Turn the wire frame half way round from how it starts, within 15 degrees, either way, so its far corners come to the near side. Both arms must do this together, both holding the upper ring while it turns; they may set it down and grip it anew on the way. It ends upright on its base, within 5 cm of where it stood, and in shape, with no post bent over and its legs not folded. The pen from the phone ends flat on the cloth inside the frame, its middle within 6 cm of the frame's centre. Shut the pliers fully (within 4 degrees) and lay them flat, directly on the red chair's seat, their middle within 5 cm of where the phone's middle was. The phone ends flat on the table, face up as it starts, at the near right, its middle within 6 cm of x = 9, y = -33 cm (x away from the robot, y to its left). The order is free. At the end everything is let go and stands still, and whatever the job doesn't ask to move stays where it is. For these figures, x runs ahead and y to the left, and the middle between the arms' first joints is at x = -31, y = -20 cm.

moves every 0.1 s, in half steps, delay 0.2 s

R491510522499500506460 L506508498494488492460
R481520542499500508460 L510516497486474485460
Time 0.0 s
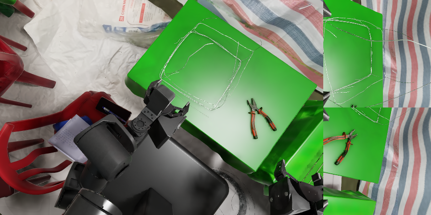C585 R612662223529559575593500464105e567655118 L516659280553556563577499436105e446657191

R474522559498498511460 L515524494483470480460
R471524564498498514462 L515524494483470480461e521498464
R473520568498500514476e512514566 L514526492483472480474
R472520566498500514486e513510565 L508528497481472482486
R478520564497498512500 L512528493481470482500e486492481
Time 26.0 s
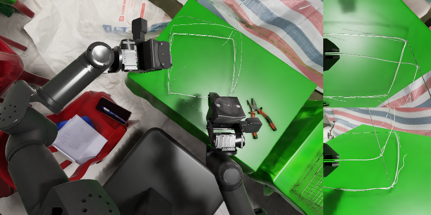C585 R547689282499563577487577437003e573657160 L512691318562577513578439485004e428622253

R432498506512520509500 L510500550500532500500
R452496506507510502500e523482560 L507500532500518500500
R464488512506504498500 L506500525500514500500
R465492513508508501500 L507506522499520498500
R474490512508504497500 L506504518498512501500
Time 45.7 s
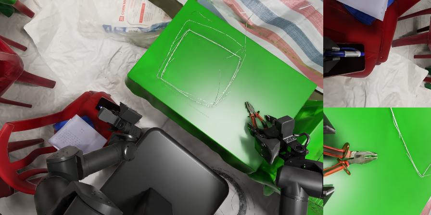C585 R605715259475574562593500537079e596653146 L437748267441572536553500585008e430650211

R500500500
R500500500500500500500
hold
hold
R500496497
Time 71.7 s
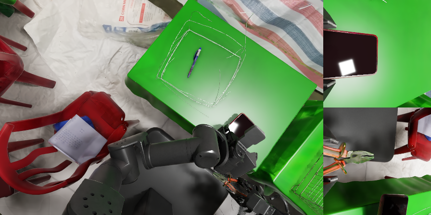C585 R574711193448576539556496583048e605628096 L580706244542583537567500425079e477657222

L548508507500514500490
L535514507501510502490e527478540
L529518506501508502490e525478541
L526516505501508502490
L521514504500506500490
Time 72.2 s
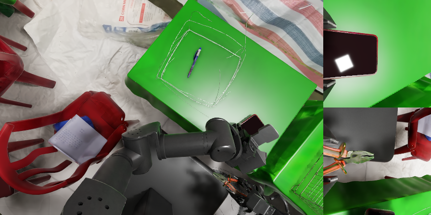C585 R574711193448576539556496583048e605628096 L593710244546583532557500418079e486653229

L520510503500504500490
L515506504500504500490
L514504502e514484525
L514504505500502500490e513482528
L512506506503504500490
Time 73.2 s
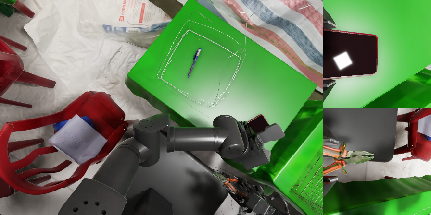C585 R574711193448576539556496583048e605628096 L599714245547584528552500415079e492648235

hold
hold
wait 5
L500500500500502500516
L500498500500502500516
L484480495500506500514
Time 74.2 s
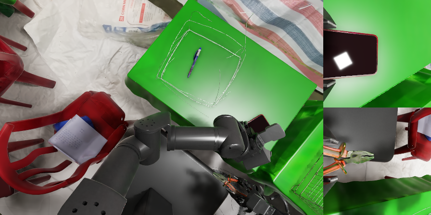C585 R574711193448576539556496583048e605628096 L599714245547583529552500414080e491647237

L467462489498512501506
L456454488500520500500e451488544
L448454484502528499500e444482552
L453464487502526499500
L454468482499528498500
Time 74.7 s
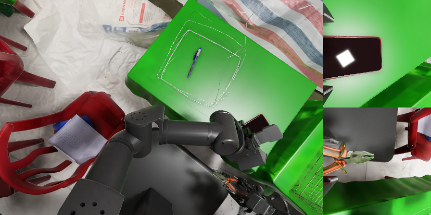C585 R574711193448576539556496583048e605628096 L590706244550584523540501409094e484646243

L444468479500532497500
L456476488502524499500
L456476485502526499500
L446470481502534499500
L453480490503526500500
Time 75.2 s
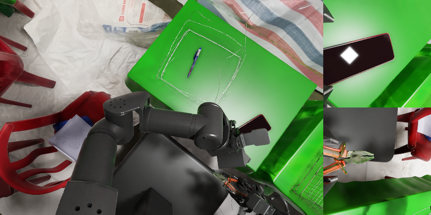C585 R574711193448576539556496583048e605628096 L578699239555583509518499402094e471640253

R490492517 L456478488502526499500
R482482533500500503490 L444474482500532500500
R481478532 L454482492503524500500
R478474541 L463482487502522499500
R471470552501500504490 L454482482500526500500
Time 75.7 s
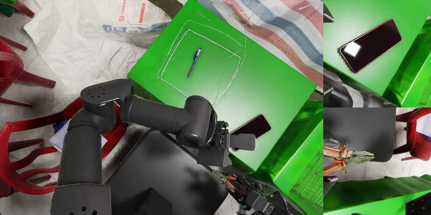C585 R572709197448576538557498582048e604632099 L565693236556583495491500400094e458631260

R468462561504500505490 L452480489500526500500
R471464562 L454480489502526499500
R468464561502500503490 L454480489502524499500
R467464559 L458482487500522500500
R478472544 L470488490500516500500
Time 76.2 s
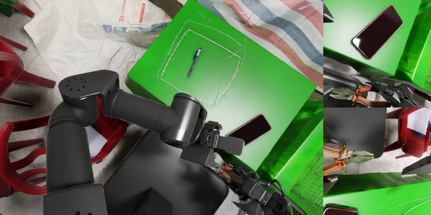C585 R566702209446575538557499582048e603638105 L554688234554582484472500404094e450624264

R482476536 L476490491502514499500
R484480532501500502490 L476490491500514500500
R483482530 L477492492500514500500
R486484525 L481494494500510500500
R489486518501500502490 L484496495501508502500
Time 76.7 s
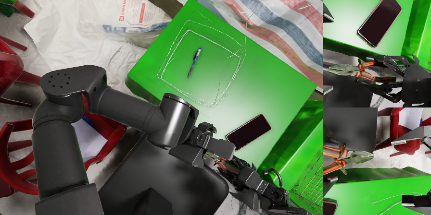C585 R561697218446574539557499582048e601643113 L548685232552582477459500409094e444618265

R490488517 L486494495501508502500
R491492514 L488494497500506500500e486498495
R491492514501500502490 L488498497500506500500e485500494
R492490513 L488498497
R492490513 L489498496500506500500
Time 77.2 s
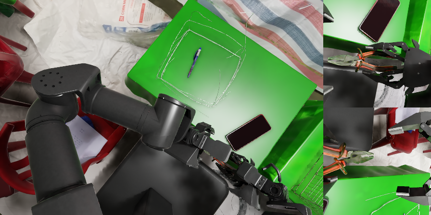C585 R559695221445574539558500582048e601646116 L544684231550582474453500412094e441616265

R494494509 L492498496
R495496504 L496500498
hold
hold
hold
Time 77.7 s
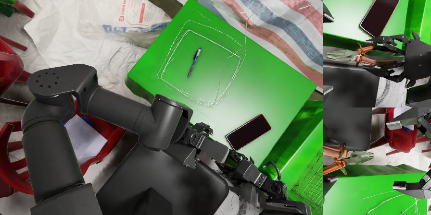C585 R559694222445574539558499582048e600646118 L543684231550582473451501413094e441616264

hold
L506516491500500500460
L514526485500500500460
L514532482498500501460
L507520492500498500475
L505516496500498500487
L506516495500500500495
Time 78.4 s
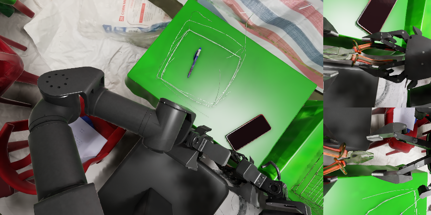C585 R558694222445574539558499582048e600646118 L546688228550582473451501413045e443619264

L508518494
L506516495
L506516495
L505514496
L505514496
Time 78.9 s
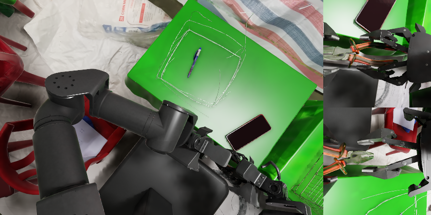C585 R558694222445574539558500582048e600646118 L548691227551582473451501413043e445621264

L503512498
L500508497
hold
hold
hold
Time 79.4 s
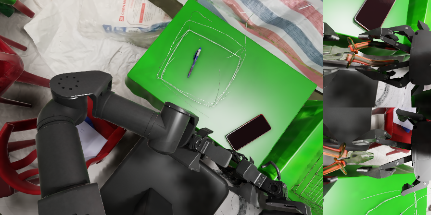C585 R558694222445574539558500582048e600646118 L548693226550582473451501413043e446622263

L500502500500500500460
L500500500500500500460
L500500500500500500469
L500500500498500501477
L500500500498500501477
L500500500500500500477
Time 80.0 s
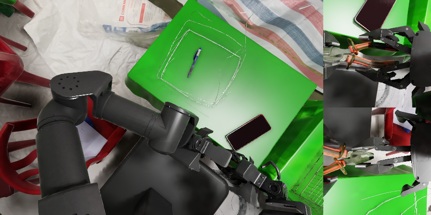C585 R558694222445574539557500582048e600646118 L548693227550582473451501413024e446622263

hold
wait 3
R501498502500500500534 L500498500
R503498500500500500534
R511488494498500501530
R516482485498500501512 L502496499
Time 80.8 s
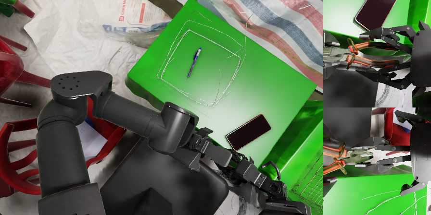C585 R558693223445573540557499582069e601646117 L548694227550582473451501413023e445622263

R521480484 L473500508499490498490
R517484482 L445504516500482497490
R516486485 L436510515500482500490
R518484484 L439508505499476498490
R521480482 L435508503499466496490
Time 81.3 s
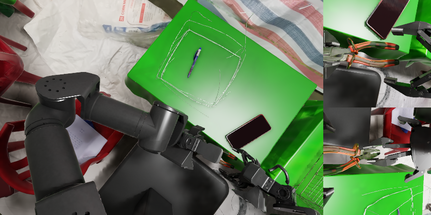C585 R562688221444573540557499582081e602644115 L539695230553582479460502408023e436619260

R515488486 L432512499499462496490
R506498491 L437512492499462496490
R500504493 L440512493498462497490
R501504494 L438514491498464497490
R501504494 L440516493499464498490
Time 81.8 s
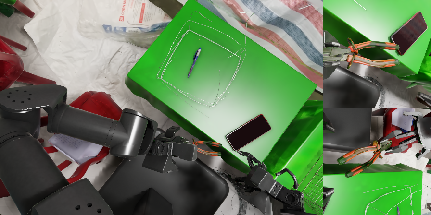C585 R564685219444573540558499582081e604642114 L524697231561580499494504400023e419613251

R501504494 L441518491499462498490
R502504496 L442518493498462497490
L441520494498462497490
L440524500500462500490
L442524499500464500490
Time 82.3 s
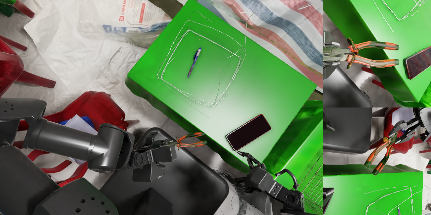C585 R565685218444573540557500582081e604642113 L510701232560577521529503404023e410608244

L443524500499464498490
L443526500499462498490
L445528503497462500490
L447528502497462500490
L449528508499462498490
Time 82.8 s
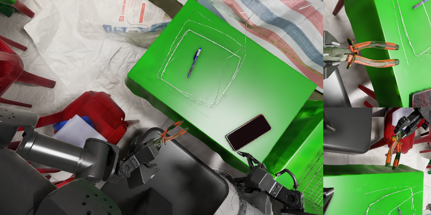C585 R565685218444573539557500582081e604642113 L496706233551576540560502420023e408609240

L449532505497464500490
L452534509498462501490e497528472
L454532512498462501490e498530471
L455532516499462498490
L456534518499462498490
